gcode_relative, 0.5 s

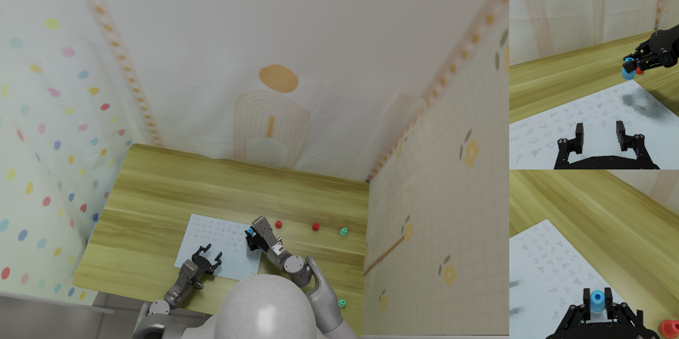R 370 56 90, 56 60 -57, 73 -69 0, 17. L 290 178 66, 84 -48 -26, -50 -87 0, 42. Camera 46 33 1300, 42 3 -91, 10 -99 2

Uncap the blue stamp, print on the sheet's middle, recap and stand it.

T1 G91 G1 X30.7 Y-66.9 Z-0.9 A0.1 B0.2 C-11.1 S0.0
T2 G91 G1 X-7.8 Y4.3 Z1.7 A0.0 B0.0 C0.0 S42.7
